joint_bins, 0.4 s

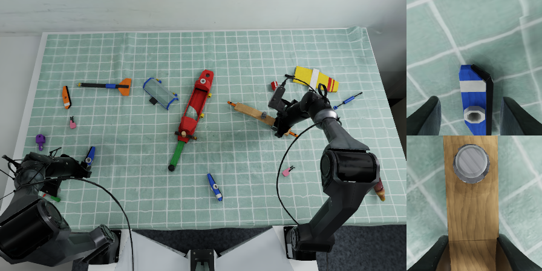R joints -4 112 -70 19 45 -76, 387 -270 34, 14 22 -96, 86 -51 1, 30. L joints 37 88 -39 -27 39 -101, 240 402 39, 27 -12 -96, 38 93 -1, 40. Camera 6 0 928, 36 -1 -93, -2 -100 0

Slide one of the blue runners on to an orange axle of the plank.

128 128 128 128 128 128 42 129 137 132 113 119 147 97
